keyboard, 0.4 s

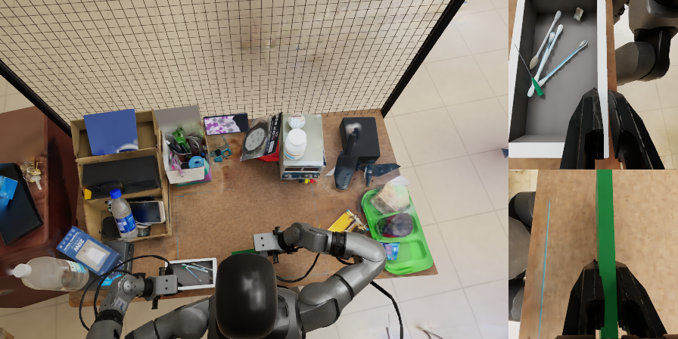R 15 1038 167, -59 80 -12, -15 4 99, 10. L -227 1051 62, 65 76 3, 8 -3 -100, 8. Camera 1095, -1 92 38, 100 1 0

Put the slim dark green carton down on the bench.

R> d1 f4 x4 L> d1 f9 w4 x8
